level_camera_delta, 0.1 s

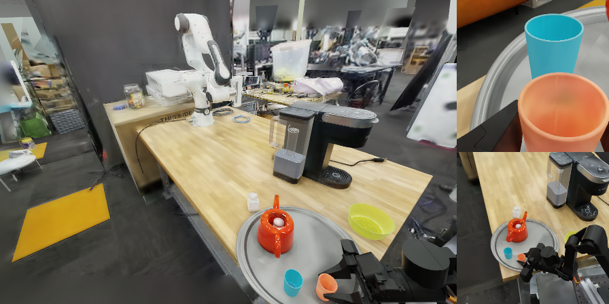R 207 483 207, -92 36 14, 15 0 99, 32. Camera 528, -2 50 87, 100 4 0

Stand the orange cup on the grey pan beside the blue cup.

R498509498500500500490
